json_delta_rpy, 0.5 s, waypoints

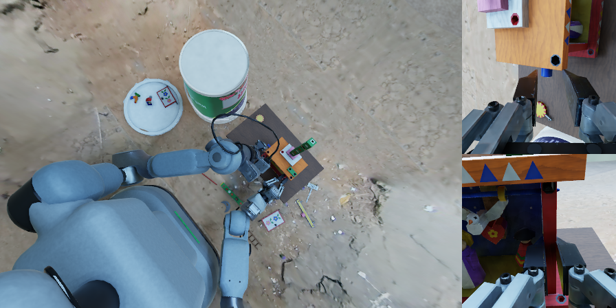R 494 -105 213, 99 2 -17, 2 -100 1, 10. L 472 31 296, 54 -16 -82, -84 -5 -54, 23. Camera 274 3 1205, 9 11 -99, 77 -64 0

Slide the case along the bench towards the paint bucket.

{"right": {"position": {"x": -3.6, "y": 5.2, "z": -0.3}, "rotation": {"roll": 0.0, "pitch": 0.0, "yaw": 0.6}, "grip": 0.33}, "left": {"position": {"x": -3.4, "y": 4.8, "z": 2.5}, "rotation": {"roll": -0.1, "pitch": 0.1, "yaw": -0.2}, "grip": 0.75}}
